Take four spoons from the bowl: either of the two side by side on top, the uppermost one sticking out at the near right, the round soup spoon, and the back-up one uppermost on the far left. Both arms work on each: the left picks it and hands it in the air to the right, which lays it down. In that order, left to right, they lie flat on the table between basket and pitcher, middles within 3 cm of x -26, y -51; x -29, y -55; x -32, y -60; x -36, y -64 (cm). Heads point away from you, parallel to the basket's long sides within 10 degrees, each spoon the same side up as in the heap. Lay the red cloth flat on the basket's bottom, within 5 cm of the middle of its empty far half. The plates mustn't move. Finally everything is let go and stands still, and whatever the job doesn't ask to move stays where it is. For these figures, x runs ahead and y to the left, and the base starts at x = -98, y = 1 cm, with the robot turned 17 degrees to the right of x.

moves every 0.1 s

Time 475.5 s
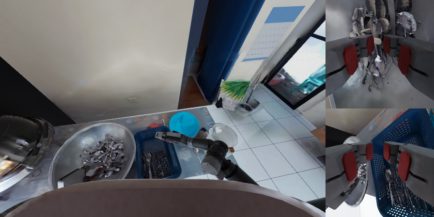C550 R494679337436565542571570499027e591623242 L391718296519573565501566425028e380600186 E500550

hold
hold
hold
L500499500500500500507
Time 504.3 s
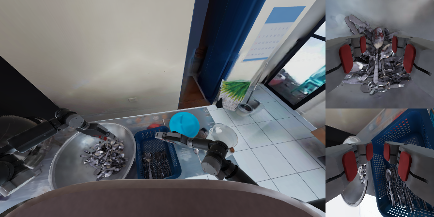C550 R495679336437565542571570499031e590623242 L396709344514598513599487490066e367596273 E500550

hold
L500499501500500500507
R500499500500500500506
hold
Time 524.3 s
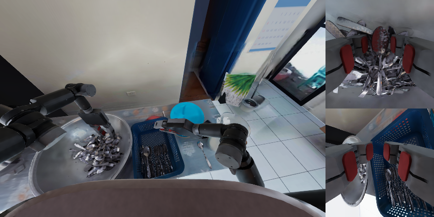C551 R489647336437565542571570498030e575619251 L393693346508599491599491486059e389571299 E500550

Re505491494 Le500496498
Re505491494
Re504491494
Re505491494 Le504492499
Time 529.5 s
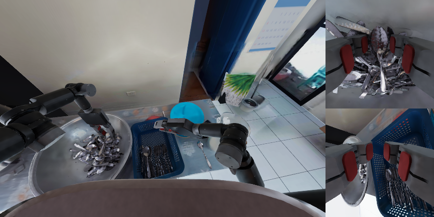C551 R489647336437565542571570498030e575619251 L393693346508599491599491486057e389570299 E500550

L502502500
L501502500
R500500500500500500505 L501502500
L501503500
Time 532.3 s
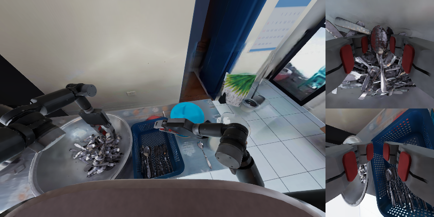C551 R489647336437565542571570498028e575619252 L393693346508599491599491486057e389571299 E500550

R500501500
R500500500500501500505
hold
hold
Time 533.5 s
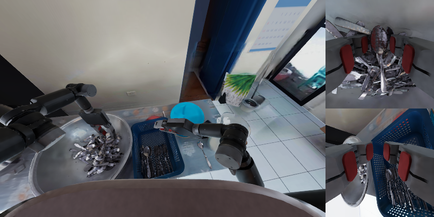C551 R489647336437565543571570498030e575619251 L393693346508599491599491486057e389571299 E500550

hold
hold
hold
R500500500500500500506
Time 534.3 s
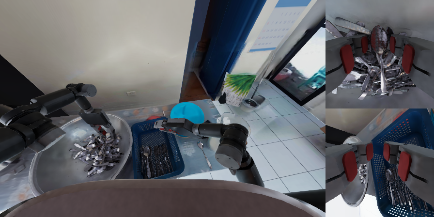C551 R489646336437565543571570498027e575619251 L393693346507599491599491486051e389571299 E500550

L501501500500499501495
R500501500500500500505
L501501500500500500495
L500501500500501500494
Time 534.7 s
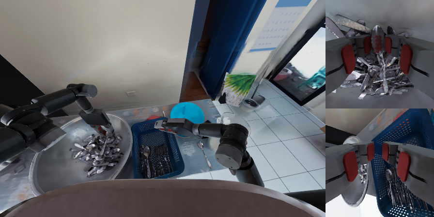C551 R489646336437565543571570498026e575619251 L393693346507599491599492487037e389571299 E500550

L500501501500500500508
hold
hold
hold
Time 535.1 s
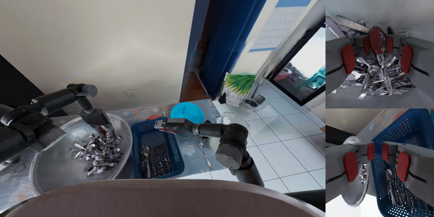C551 R489646336437565543571570498027e575619251 L393693346507599491599492487041e389571299 E500550

R500500500500500500505
hold
hold
hold
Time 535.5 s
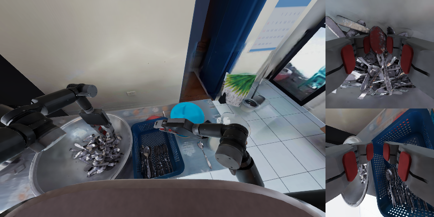C551 R489646336437565543571570498029e575619251 L393693346507599491599492487041e389571299 E500550

hold
hold
hold
R500500500500500500505
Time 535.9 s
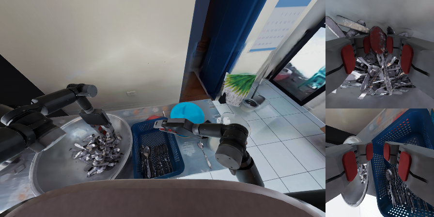C551 R489646336437565543571570498030e575619251 L393693346507599491599492487041e389571299 E500550

hold
hold
R500501500500500500506
hold
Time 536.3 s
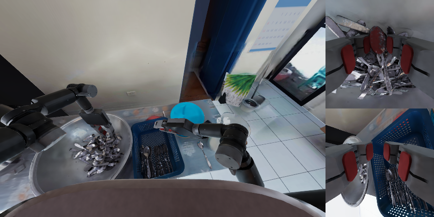C551 R489646336437565543571570498027e575619251 L393693346507599491599492487041e389571299 E500550

hold
hold
hold
hold
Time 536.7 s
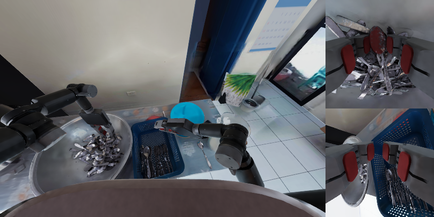C551 R489646336437565543571570498025e575619251 L393693346507599491599492487041e389571299 E500550

hold
hold
hold
hold
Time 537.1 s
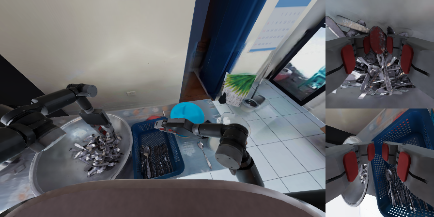C551 R489646336437565543571570498023e575619251 L393693346507599491599492487041e389571299 E500550

R500500500500500500505
hold
hold
hold
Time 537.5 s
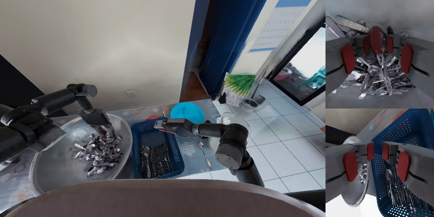C551 R489646336437565543571570498028e575619251 L393693346507599491599492487041e389571299 E500550

R500501500500500500505
hold
hold
R501500500500500500506
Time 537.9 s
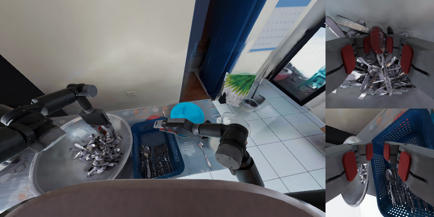C551 R489646336437565543571570498031e575619251 L393693346507599491599492487041e389571299 E500550

hold
hold
R500501500500500500505
hold
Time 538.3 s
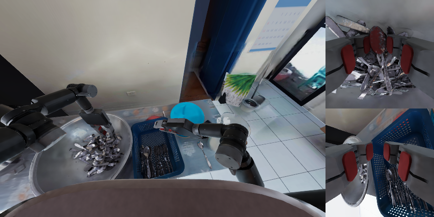C551 R489646336437565543571570498030e575619251 L393693346507599491599492487041e389571299 E500550

hold
hold
R500500500500500500505
hold
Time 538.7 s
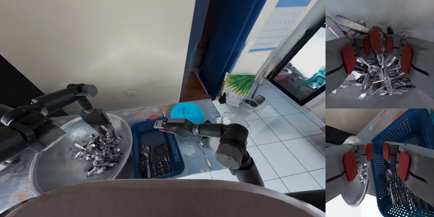C551 R489646336437565543571570498026e575619251 L393693346507599491599492487041e389571299 E500550

hold
R500501500500500500505
hold
hold
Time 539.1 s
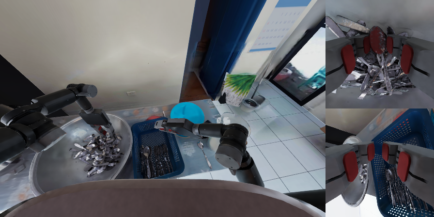C551 R489646336437565543571570498026e575619251 L393693346507599491599492487041e389571299 E500550

hold
hold
hold
hold
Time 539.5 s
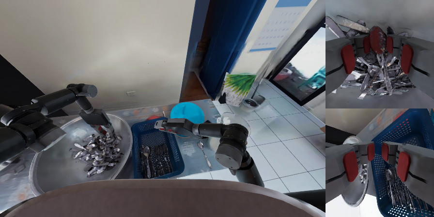C551 R489646336437565543571570498027e575619251 L393693346507599491599492487041e389571299 E500550

R500500500500500500506 L500500500500500500515
L500499500500500500515
L500498500500500500518
L501496500500500500511
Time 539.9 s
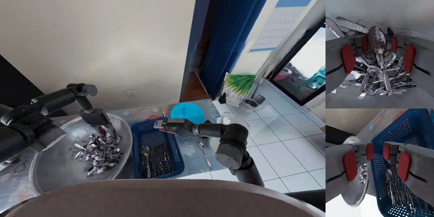C551 R489646336437565543571570498030e575619251 L394693346507599491599492487065e391569299 E500550

L500490500501492501500
L499485500502484503500
R500498500 L500483500503482503500e544450507
R500501500500500500505e504492495 L501485499502480503500e534463502
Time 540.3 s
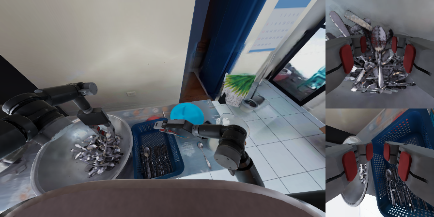C550 R491647339437565543571570498030e577617252 L395689349506600495599495509064e403558304 E500550

R500502500e505492494 L499490498501481503500
L496494499502482504506
R500503500 L498495499502482503500
R500503500 L500495500501482503500
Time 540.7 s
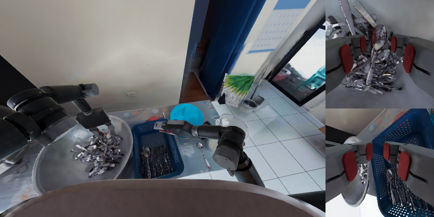C551 R489649334437565543571570498028e576619247 L393690344502600498593499536066e409555299 E500550

R500503500 L499495499501482503506
L499495500502482503500
R500500500500500500505 L500497500501490501500
hold
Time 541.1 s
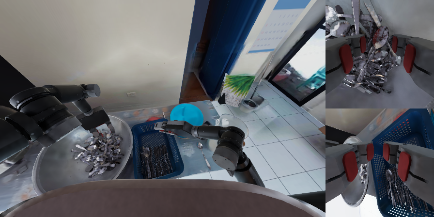C551 R489650334437565543571570497026e576619247 L392689344499600500584501554065e414553298 E500550

hold
R500500500500500500506 L500499501500500500506
hold
hold
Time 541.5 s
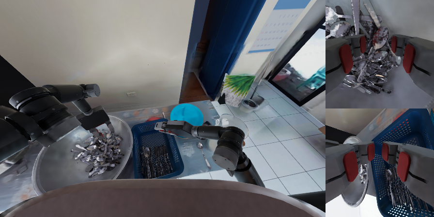C551 R489650334437565543571570498026e576619247 L392689344500600500584500553066e413553298 E500550

L500499500500500500505
hold
hold
hold
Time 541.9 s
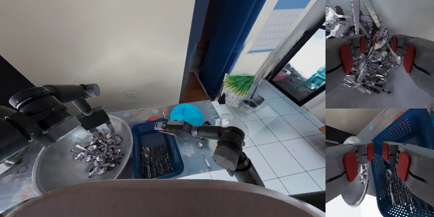C551 R489650334437565543571570497025e576619247 L392689344500600500584500553067e413553298 E500550

R500499500500500500505
L500500500500500500505
hold
R500499500500500500505
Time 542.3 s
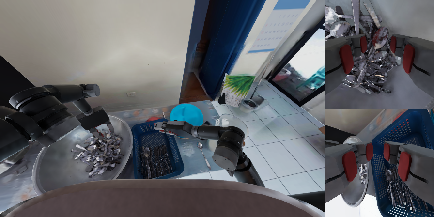C551 R489650334437565543571570498030e576619247 L392689344500600500584500553065e413553298 E500550

L500499500500500500506
hold
hold
R501499501500500500506 L500500500500500500506
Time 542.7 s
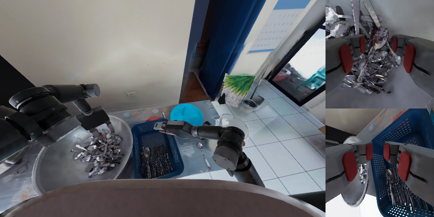C551 R489650334437565543571570497030e576619247 L392689344500600500584500554066e413553298 E500550

R500499501
hold
L500499500500500500506
hold
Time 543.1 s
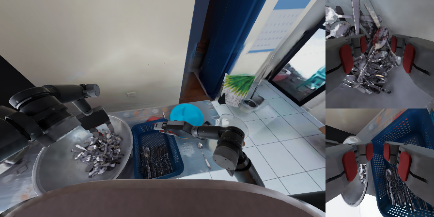C551 R489651334437565543571570497028e576619247 L392689344500600500584500554066e413553298 E500550

hold
hold
R500499500500500500505
L500499500500500500506
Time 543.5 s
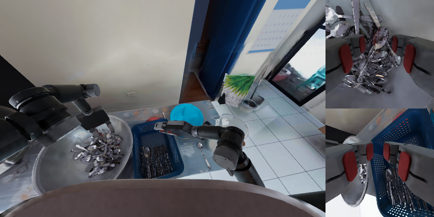C551 R489651334437565543571570497026e576619247 L392689344500600500584500554068e413553298 E500550

hold
R501500500500500500505
L500499500500500500505
hold
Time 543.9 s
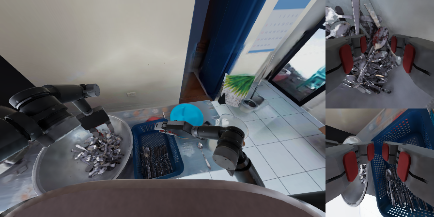C551 R489651334437565543571570497024e576619247 L392689344500600500584500554064e413552298 E500550

hold
hold
hold
L500500500500500500505
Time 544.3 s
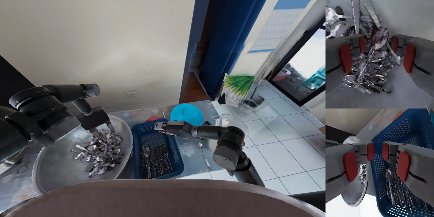C551 R489651334437565543571570497028e576619247 L392688344500600500584500554068e413552298 E500550

R500499500500500500505
hold
L500499501500500500507
hold
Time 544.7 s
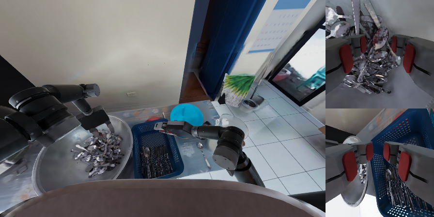C551 R489651334437565543571570497030e576619247 L392688344500600500584500554066e413552299 E500550

hold
L501500500500500500506
hold
R500500500500500500506
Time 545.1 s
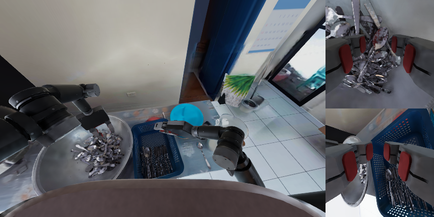C551 R489651334437565543571570497030e576619247 L392688344500600500584500554067e413552299 E500550

hold
hold
hold
hold
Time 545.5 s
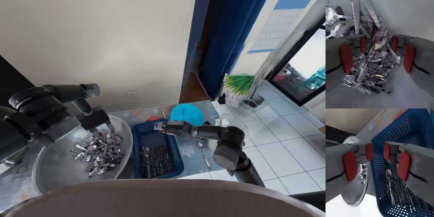C551 R489651334437565543571570497030e576619247 L392688344500600500584500554067e413552299 E500550

hold
L500499500500500500506
R500499500500500500506
hold
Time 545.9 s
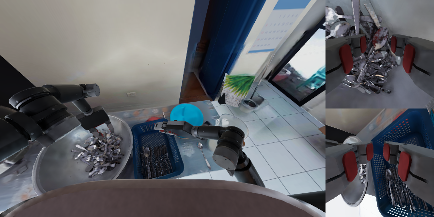C551 R489651334437565543571570498026e576619247 L392688344500600500584500554066e413552299 E500550

L500499500500500500505
R500499500500500500505
hold
hold
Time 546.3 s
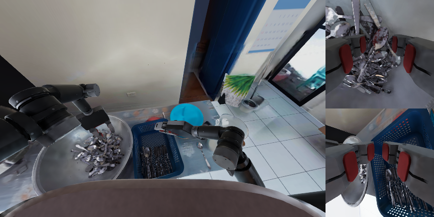C551 R489651334437565543571570498024e576619247 L392688344500600500584500554068e413552299 E500550

hold
R500500500500500500505 L500500500500500500505
hold
hold
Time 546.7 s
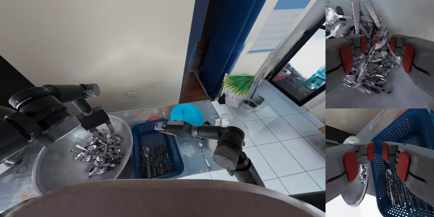C551 R489651334437565543571570498027e576619247 L392688344500600500584500554065e413552299 E500550

R500499500500500500505 L500499500500500500506
hold
hold
hold
